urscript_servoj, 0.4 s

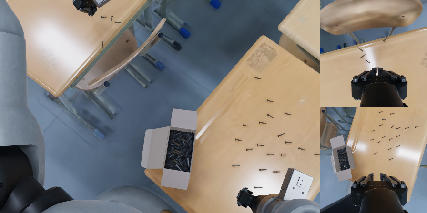R joints -30 38 -32 134 140 -37 84, 278 -98 144, 12 21 -97, 29 -94 -17, 20. L joints 138 46 -26 -72 -35 -11 28, 435 587 39, 3 15 -99, -98 19 0, 6. Camera 107 20 1029, 23 20 -95, 65 -76 0
servoj([-0.5200, 0.6630, -0.5590, 2.3367, 2.4516, -0.6401, 1.4626]) # right
rq_move(204) # right
servoj([2.4137, 0.7969, -0.4600, -1.2491, -0.6170, -0.1887, 0.4891]) # left
rq_move(241) # left

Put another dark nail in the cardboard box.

rq_move(205) # right
servoj([2.1155, 0.7941, -0.4076, -1.5581, -0.6654, -0.0341, 0.5571]) # left
rq_move(255) # left
